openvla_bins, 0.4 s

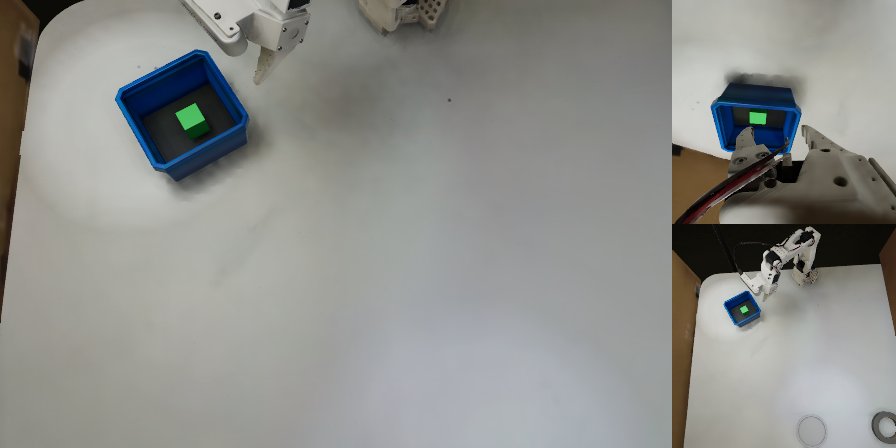R -87 -159 587, -29 56 78, 63 72 -29, 40. Camera 610, -3 -33 -94

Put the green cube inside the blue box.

128 128 128 127 126 127 90
